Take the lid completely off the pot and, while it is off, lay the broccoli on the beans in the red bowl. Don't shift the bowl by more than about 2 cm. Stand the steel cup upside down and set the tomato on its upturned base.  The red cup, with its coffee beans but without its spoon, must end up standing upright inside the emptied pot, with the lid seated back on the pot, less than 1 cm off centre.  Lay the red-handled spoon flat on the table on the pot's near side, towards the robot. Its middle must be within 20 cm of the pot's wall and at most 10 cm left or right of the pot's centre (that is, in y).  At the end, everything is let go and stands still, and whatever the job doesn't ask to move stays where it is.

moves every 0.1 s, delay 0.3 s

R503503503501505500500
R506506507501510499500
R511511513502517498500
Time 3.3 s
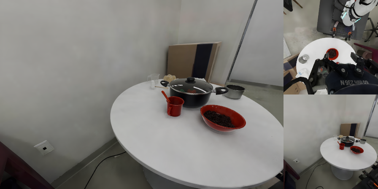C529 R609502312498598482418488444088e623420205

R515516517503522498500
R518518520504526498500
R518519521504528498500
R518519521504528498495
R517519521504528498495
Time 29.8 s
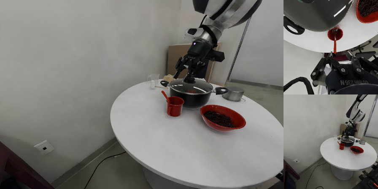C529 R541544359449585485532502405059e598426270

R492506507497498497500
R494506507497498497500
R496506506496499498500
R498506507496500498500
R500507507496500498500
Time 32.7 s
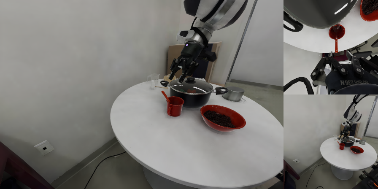C529 R537545360452585480536498407059e595428274

hold
R496510500499501505493
R492520498498502509493
R485533496496503514483
R482544497495504518488
R484541501496504515491
R483537503498502511500
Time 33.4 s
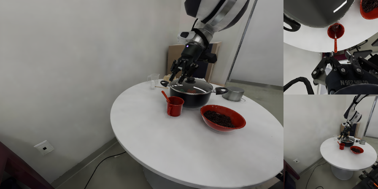C529 R536547358447582478534497406049e595429275

R481530505500501507500
R478523506502501505500
R478519507503501504500
R483514509503500503500
R488510509502500503500
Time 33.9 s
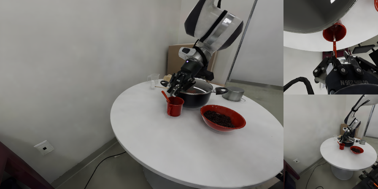C529 R532560354438575476532495405040e594434281

R491507510502500503500
R492506511502501503500
R492506511502501503500
R492506511502501503500
R493506510502500502460
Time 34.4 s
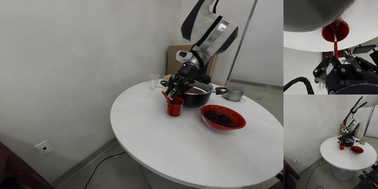C529 R529562354438575476532496405040e593435282

R495505508501500502460
R498502505500500501463
R500500503500500501473
R501498501500500501482
R502498499500500500485
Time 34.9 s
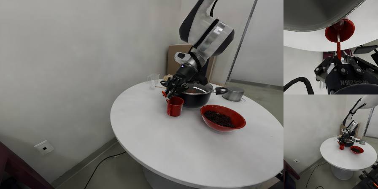C529 R527563356436574477532498405018e593437284

R501498498500500500485
R501498498500500500485
R501498498
R501498498
R501498498
R501498498
R501493498
R501487498
R499473497
R498460496
R497447494
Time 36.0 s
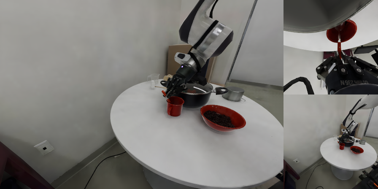C529 R527563357436574478532499405015e594436284

R497441492
R498443489498500497490
R499448488498500497490
R501467487497500497490
R503483488497500497490
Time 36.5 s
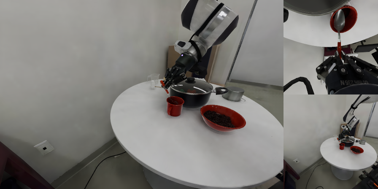C529 R525546359434572479532502405015e595432279

R504496489497500496490
R505502490497500496490
R504503491497500496490
R503501493498500497490
R502498496
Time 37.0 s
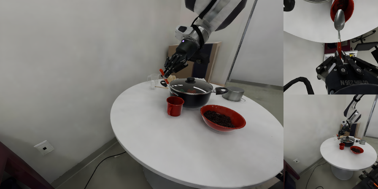C529 R524538358434572479532501405015e596428273

R502497498
R502497499
hold
hold
hold
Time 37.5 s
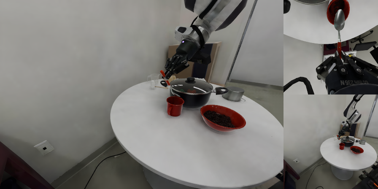C529 R525538356436574477532498405015e596427273

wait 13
R509499501498504498490
R519497500496508497490
R533494498494514494490
R544491495492517492490
R539489493493515492490
R541487492493516492490
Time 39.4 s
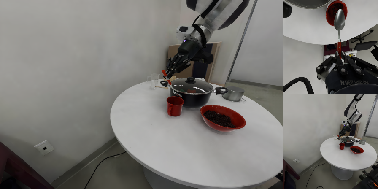C529 R528538356437574478527495404015e597426271

R543487490492518491490
R537490491493516493490
R541491491493517492490
R544492491492518492490
R539493492493516492490
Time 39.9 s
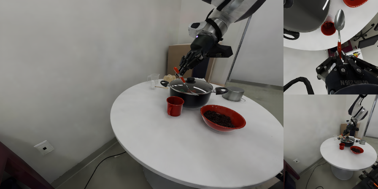C529 R543535356440578483507483402015e601423265

R542494492493518492490
R544494492492519491490
R535495493494516492490
R538495493494517492490
R540496493493518491490
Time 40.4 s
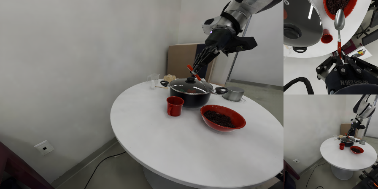C529 R558534354445582486486474405015e604420260

R535497494494516492490
R539498494494517492490
R542499494493519491490
R535500494494516493490
R537503494493518492490
